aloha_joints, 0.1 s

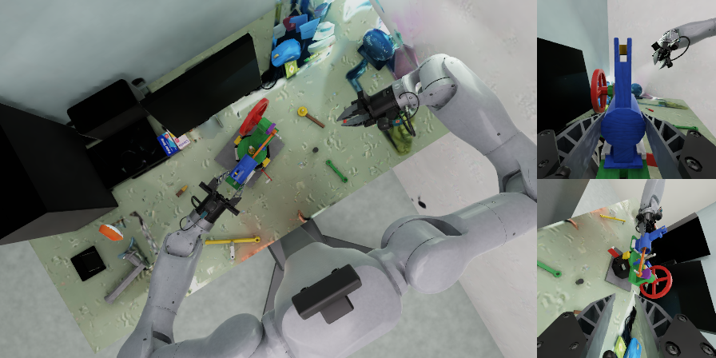R joints 29 10 -44 -102 15 -55 50, 315 -271 250, 17 80 -57, 60 38 71, 24. L joints 73 -29 -26 -98 -49 -34 -27, 336 51 169, 38 -93 0, -93 -38 0, 46. Camera 247 5 1154, 4 -2 -100, -50 -87 0
[1.277, -0.501, -0.446, -1.709, -0.857, -0.600, -0.466, 0.56, 0.505, 0.169, -0.765, -1.782, 0.268, -0.960, 0.875, 0.29]

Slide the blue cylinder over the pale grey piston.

[1.275, -0.507, -0.446, -1.709, -0.854, -0.596, -0.462, 0.69, 0.505, 0.169, -0.765, -1.782, 0.268, -0.960, 0.875, 0.29]
